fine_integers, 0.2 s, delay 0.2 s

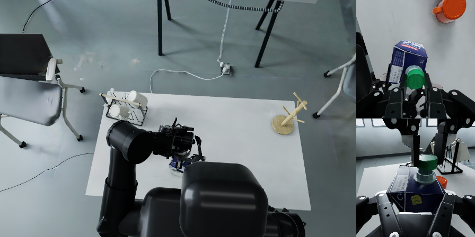R 255 58 138, 35 92 -14, 93 -36 0, 65. L 272 57 190, 1 1 -100, 99 -14 1, 30. Camera -9 49 1222, 42 3 -91, 5 -100 -1
25526,5775,13819,-15968,-11028,-13868,6495,27156,5723,18981,23710,20605,191,3023

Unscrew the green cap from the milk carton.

25529,5777,13822,-15984,-11023,-13856,6024,27046,5621,19646,23717,20573,112,2427
